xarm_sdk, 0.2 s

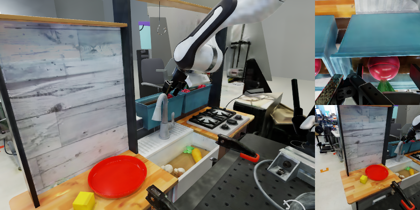R 744 -321 158, 50 2 -87, -2 100 1, 74. Camera 167 304 416, 68 -65 -34, -69 -73 0
arm.set_servo_cartesian([743.7, -321.2, 157.9, 179.3, 29.8, -179.0])
arm.set_gripper_position(721)

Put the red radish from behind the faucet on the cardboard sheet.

arm.set_servo_cartesian([747.9, -324.1, 149.7, 179.7, 29.9, -178.5])
